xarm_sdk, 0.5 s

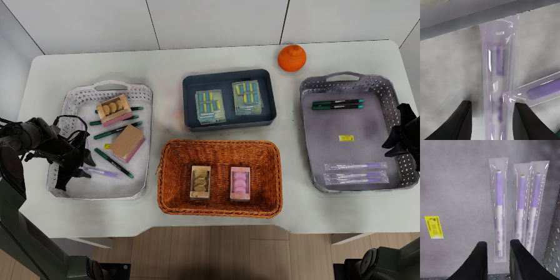R 282 -408 104, -5 26 -96, -100 3 6, 15. L 294 384 17, -5 -16 -99, 96 -27 0, 28. Camera -2 1 864, 40 4 -92, -3 -100 -6
right.set_servo_cartesian([282.1, -407.7, 104.3, 176.4, 15.2, -92.6])
right.set_gripper_position(129)
left.set_servo_cartesian([294.2, 384.3, 16.8, -179.7, 9.8, 74.5])
left.set_gripper_position(238)

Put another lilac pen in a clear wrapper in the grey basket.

right.set_servo_cartesian([282.5, -412.3, 108.7, 177.0, 14.4, -92.6])
right.set_gripper_position(126)
left.set_servo_cartesian([294.8, 380.8, 22.9, -180.0, 9.9, 74.3])
left.set_gripper_position(0)
